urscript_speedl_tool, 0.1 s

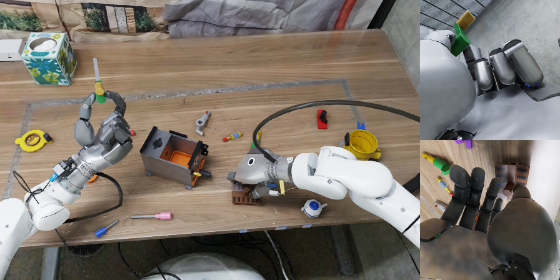R 94 827 388, -26 94 -23, -68 0 73, 30, tips -72 143 235, -73 184 233, -92 134 186, -105 129 162, -107 127 139. L -222 545 464, 11 -98 15, 95 15 28, 16, tips -68 148 217, -68 175 218, -36 153 135, -15 154 131, 1 157 123. Camera 876, 0 84 55, 100 0 0

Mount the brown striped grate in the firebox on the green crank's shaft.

speedl(in_tool([-0.010, 0.001, 0.030, 0.00, 0.00, 0.00]), a=5) # right
rq_move(167) # right
set_thumb([0.000, 0.000, 0.000]) # right
set_index([0.000, 0.000, 0.000]) # right
set_middle([0.000, 0.000, 0.000]) # right
set_ring([0.000, 0.000, 0.000]) # right
set_little([0.000, 0.000, 0.000]) # right
speedl(in_tool([0.000, 0.000, 0.000, 0.00, 0.00, 0.00]), a=5) # left
rq_move(255) # left
set_thumb([0.000, 0.000, 0.000]) # left
set_index([0.000, 0.000, 0.000]) # left
set_middle([0.000, 0.000, 0.000]) # left
set_ring([0.000, 0.000, 0.000]) # left
set_little([0.000, 0.000, 0.000]) # left
